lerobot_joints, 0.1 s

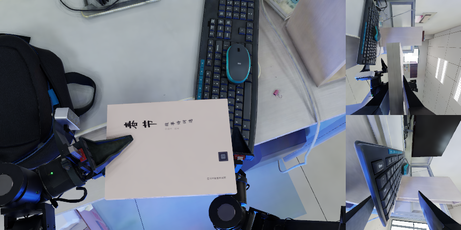R joints 50 113 36 59 72 -71, 359 -155 92, 90 -42 -12, 10 -7 99, 87. L joints -11 102 62 42 72 -91, 389 62 260, 12 -99 1, 2 2 100, 19. Camera 234 35 795, 31 -12 -94, -36 -93 0
{"right_j1.pos": 49.7, "right_j2.pos": 113.1, "right_j3.pos": 35.7, "right_j4.pos": 58.9, "right_j5.pos": 71.6, "right_j6.pos": -71.2, "right_grip.pos": 99, "left_j1.pos": -10.7, "left_j2.pos": 101.5, "left_j3.pos": 61.7, "left_j4.pos": 41.7, "left_j5.pos": 72.2, "left_j6.pos": -90.6, "left_grip.pos": 22}

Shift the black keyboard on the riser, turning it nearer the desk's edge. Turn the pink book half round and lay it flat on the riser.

{"right_j1.pos": 52.1, "right_j2.pos": 109.4, "right_j3.pos": 29.1, "right_j4.pos": 59.4, "right_j5.pos": 70.2, "right_j6.pos": -71.3, "right_grip.pos": 100, "left_j1.pos": -10.7, "left_j2.pos": 101.5, "left_j3.pos": 61.7, "left_j4.pos": 41.7, "left_j5.pos": 72.2, "left_j6.pos": -90.6, "left_grip.pos": 0}
